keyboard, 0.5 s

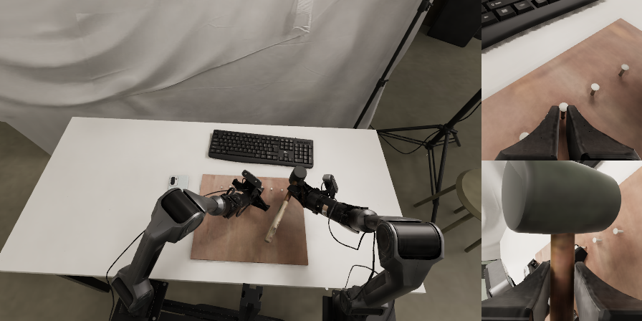R 188 822 433, -60 47 65, 45 87 -20, 19. L 83 920 486, 55 60 58, 73 0 -68, 6. Camera 946, 1 83 56, 100 -1 0

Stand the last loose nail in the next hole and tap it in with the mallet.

R> x19 L> d1 r1 x6
